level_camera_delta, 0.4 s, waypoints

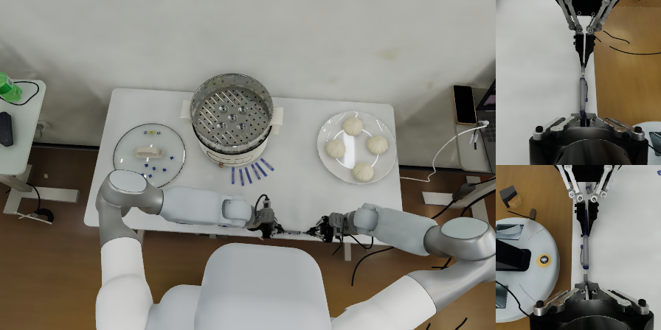R 240 1364 252, -50 86 3, 6 0 100, 5. L 144 1370 260, 57 82 -3, -6 0 -100, 8. Camera 1381, 1 93 35, 100 -1 0

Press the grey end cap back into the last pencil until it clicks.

R498501501500500500495 L500500500500500500492
